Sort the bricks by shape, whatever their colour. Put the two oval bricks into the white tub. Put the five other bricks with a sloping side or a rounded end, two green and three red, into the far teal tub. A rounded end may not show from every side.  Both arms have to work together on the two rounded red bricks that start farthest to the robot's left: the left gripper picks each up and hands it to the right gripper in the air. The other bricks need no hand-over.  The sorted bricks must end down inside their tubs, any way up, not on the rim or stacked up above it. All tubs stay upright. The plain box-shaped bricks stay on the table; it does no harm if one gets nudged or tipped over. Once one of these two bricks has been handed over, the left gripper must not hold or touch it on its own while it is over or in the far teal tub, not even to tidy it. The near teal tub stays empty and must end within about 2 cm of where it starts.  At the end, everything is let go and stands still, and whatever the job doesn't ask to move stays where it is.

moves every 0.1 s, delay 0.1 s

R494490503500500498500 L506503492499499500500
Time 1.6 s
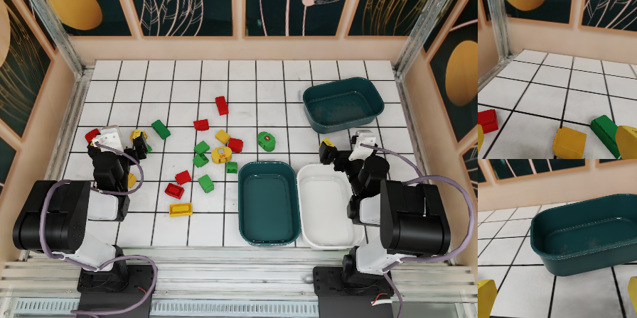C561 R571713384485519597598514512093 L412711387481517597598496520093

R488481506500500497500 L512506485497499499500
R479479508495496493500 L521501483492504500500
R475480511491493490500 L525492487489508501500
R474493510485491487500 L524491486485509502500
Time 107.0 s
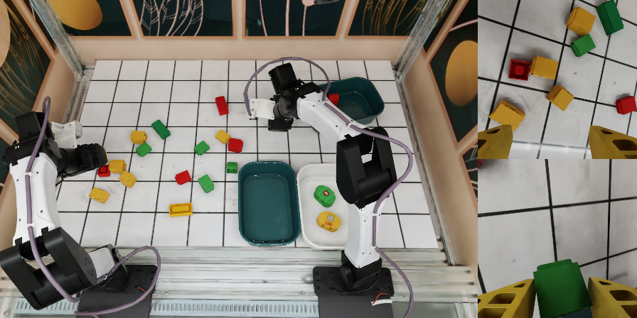C561 R526718405484590541508459591036 L403702359513588546595475521053

R537469525515512500490
R543468528515513500490
R536469524514511500490
R537469525515512500490
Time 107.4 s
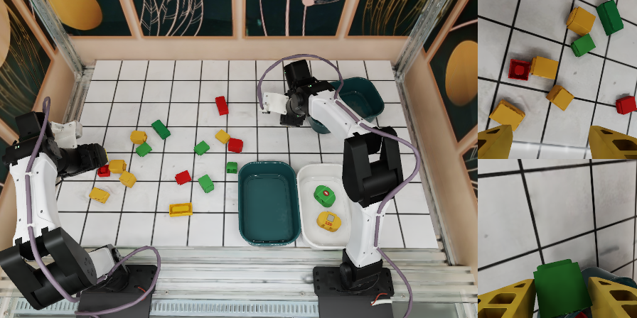C561 R536717410490588546515456588036 L403702359513588546595475521053

R537469526515512500490
R543469529515513499490
R536470524514512499490
R537472527514512499490
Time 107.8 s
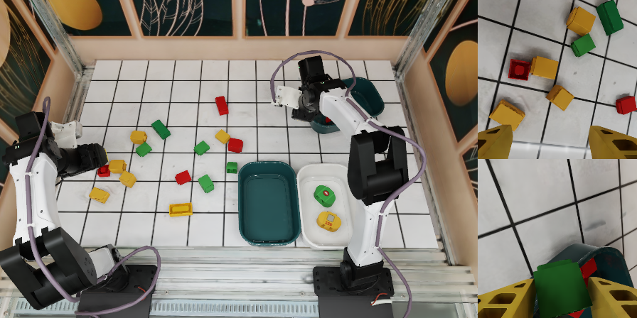C561 R547716414496586550523452585036 L403702359513588546595475521053

R536474531514512499490
R542476536515513499490
R549477539515515498490
R551480538514516498490
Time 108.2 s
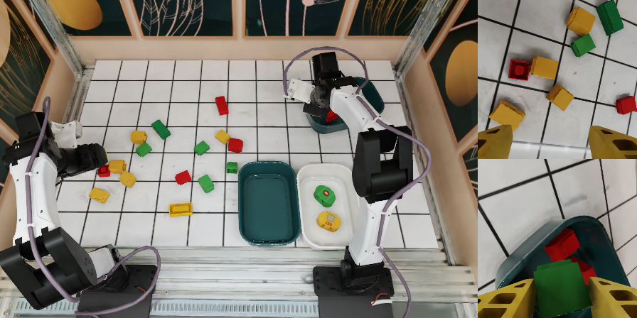C561 R557714419502584554529448580036 L403702359513588546595475521053

R550482536514515497490
R549480534514515497490
R550478534515515497490
R551477534515516497490
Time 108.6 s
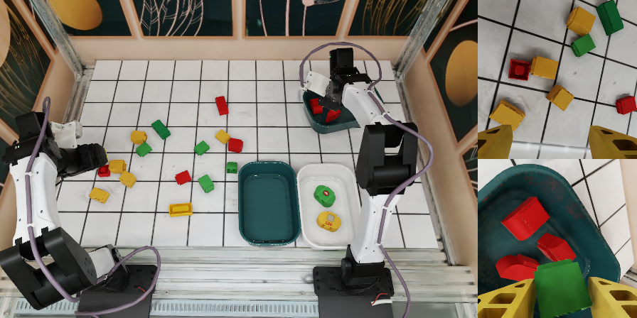C561 R570715425511581557538444574036 L403702359513588546595475521053

R539477528514512497490
R540478528514512497490
R542480528514513497490
R549480532515515497490
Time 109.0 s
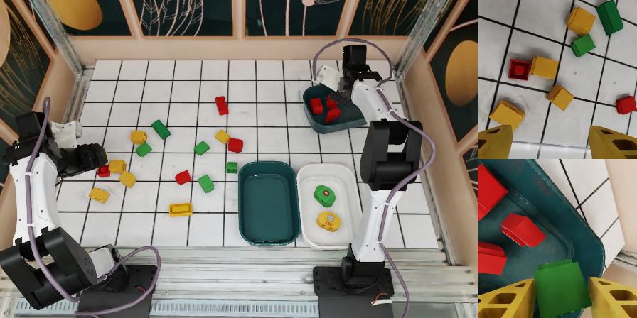C561 R581714430518579559543440567036 L403702359513588546595475521053

R541480526514513497490
R535492522513513497490
R529504520512513496490
R523505519511511497490
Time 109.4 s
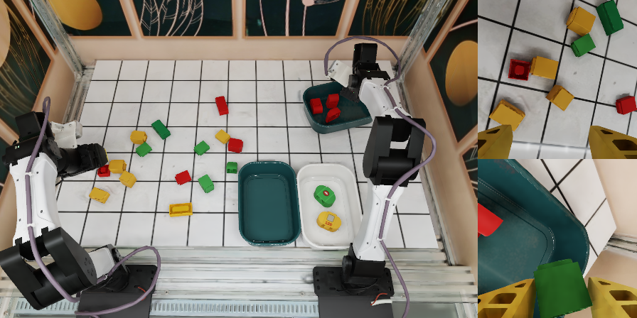C561 R590716434525576561548436560036 L403702359513588546595475521053

R521516515511512497490
R518518512511513497490
R517518511512513497490
R514514511512511497490
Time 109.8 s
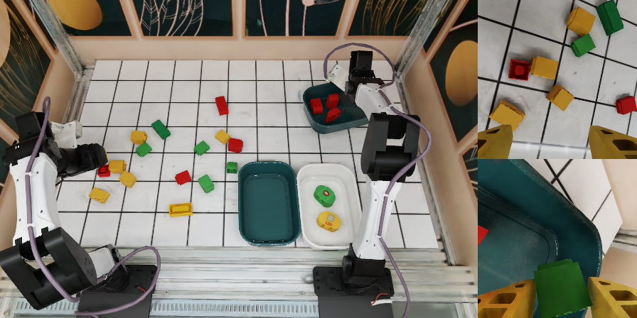C561 R593724436530574560552434555036 L403702359513588546595475521053

R511508511511509497490
R510502512511507498490
R510499513510506498490
R509500511509505498490
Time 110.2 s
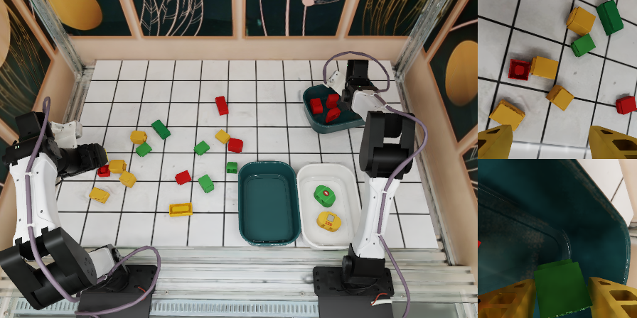C561 R595731437534572561554432550036 L403702359513588546595475521053

R509501509508505498490
R509499508507504498490
R508496507507504498490
R508493506507504498490
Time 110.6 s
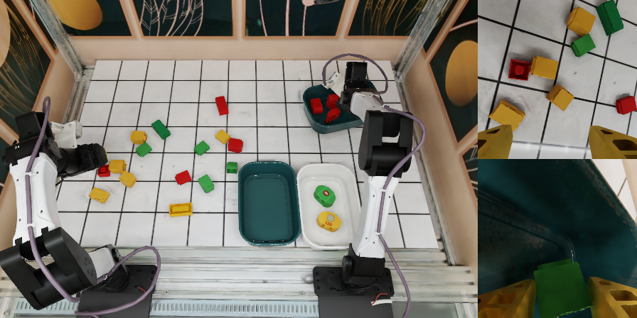C561 R595733438534571561554432549036 L403702359513588546595475521053

R506494504505503499517
R505496502503503500517
R503498500501502500516
R503499500
